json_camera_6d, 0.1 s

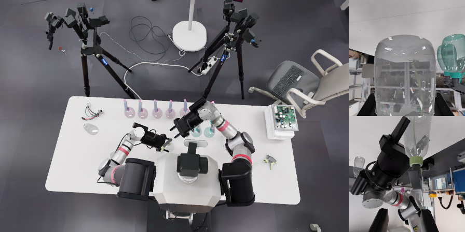R -2 101 1072, -70 56 45, 49 83 -27, 38. L -37 200 1230, 83 37 42, 25 -92 31, 65. Camera 1386, 0 -32 -95
{"right": {"position": [-0.002, 0.101, 1.072], "rotation": [0.521, -0.030, 0.853, 0.487, 0.831, -0.268], "gripper": 0.038}, "left": {"position": [-0.037, 0.200, 1.230], "rotation": [-0.500, 0.155, 0.852, 0.247, -0.918, 0.311], "gripper": 0.065}}

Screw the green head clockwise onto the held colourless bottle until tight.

{"right": {"position": [-0.018, 0.109, 1.063], "rotation": [0.541, -0.087, 0.837, 0.533, 0.805, -0.261], "gripper": 0.038}, "left": {"position": [-0.037, 0.200, 1.230], "rotation": [-0.500, 0.155, 0.852, 0.246, -0.918, 0.311], "gripper": 0.024}}
